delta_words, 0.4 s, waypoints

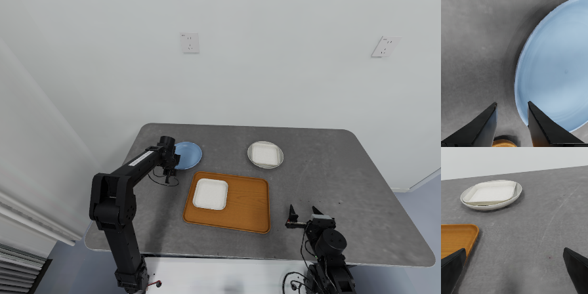R 325 681 305, 0 25 97, 99 11 -3, 88. L -215 723 530, 6 91 41, 13 -42 90, 26. Camera 791, 0 73 68, 100 0 0

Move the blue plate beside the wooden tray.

L right 4 down 45 away 24 tipaway 2 tipright 1
